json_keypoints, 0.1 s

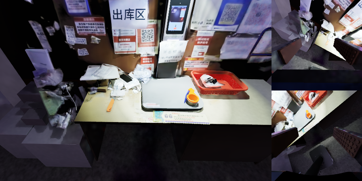R 249 -508 540, 57 -1 -82, -52 -78 -36, 75. L 322 525 529, 77 -2 -64, 30 -87 39, 75. Base. Head 0 39. Camera 18 1 775, 78 -1 -63, -1 -100 0
{"right": {"points": [179.9, -506.8, 638.1, 273.3, -471.0, 556.6, 223.9, -544.8, 522.9]}, "left": {"points": [229.8, 527.3, 605.5, 336.3, 483.0, 547.4, 308.0, 566.3, 510.5]}, "base": [0.0, 0.0, 0.000], "head": [0.000, 0.685]}

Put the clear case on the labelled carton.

{"left": {"points": [229.8, 527.4, 605.6, 336.2, 483.0, 547.4, 308.0, 566.4, 510.5]}, "base": [9.7, -1.2, -0.001]}
